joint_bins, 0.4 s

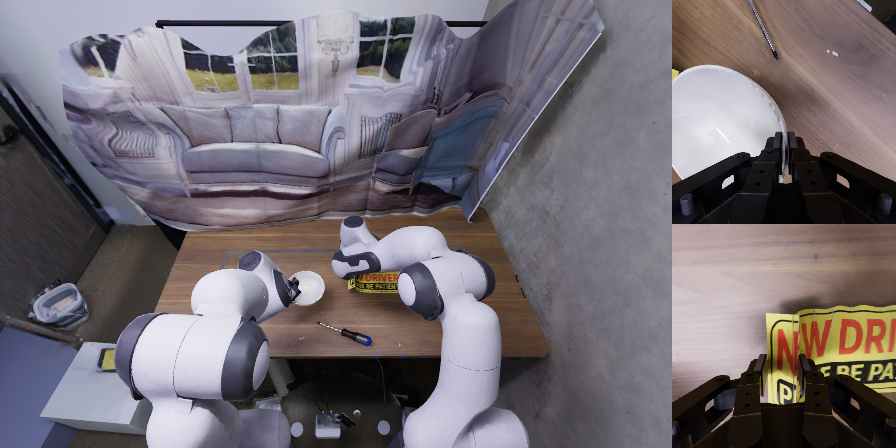R joints 0 38 19 -107 -19 140 -13, 599 -51 44, -1 -2 -100, -2 -100 2, 27. L joints 4 -3 -14 -153 -36 160 118, 449 177 137, 18 -22 -96, -62 73 -29, 5. Camera -112 29 1153, 67 -1 -74, -2 -100 0

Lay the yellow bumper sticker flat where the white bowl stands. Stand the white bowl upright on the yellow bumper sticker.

127 127 128 127 128 127 129 181 128 129 128 129 128 128 128 0
